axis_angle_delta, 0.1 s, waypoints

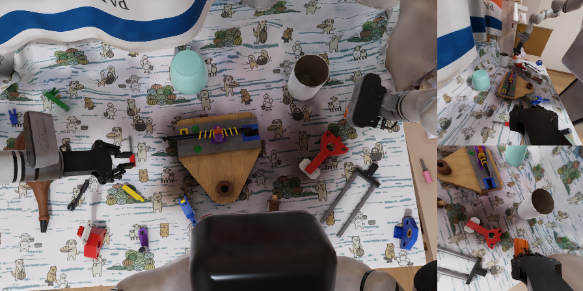R 357 -325 84, 29 4 -96, 92 -30 26, 4. L 258 211 149, 10 -79 -61, -96 -23 13, 20. Camera 109 28 964, 20 -1 -98, -7 -100 0

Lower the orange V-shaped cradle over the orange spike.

right position: -0.9 2.9 1.3; rotation: 0.84 0.25 -0.49 3.2; gripper: 0.0
left position: 0.1 0.0 -0.1; rotation: 0.61 0.63 -0.48 0.3; gripper: 1.9
